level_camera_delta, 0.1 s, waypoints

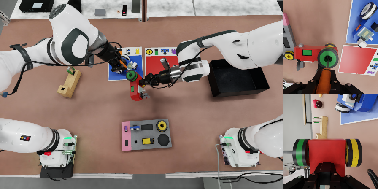R -11 759 365, -92 40 -3, 40 92 2, 19. L -103 632 393, 44 90 1, -8 3 100, 21. Camera 936, -2 93 36, 100 2 0

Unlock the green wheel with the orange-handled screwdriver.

R510511502499502496481 L487482499501502501480
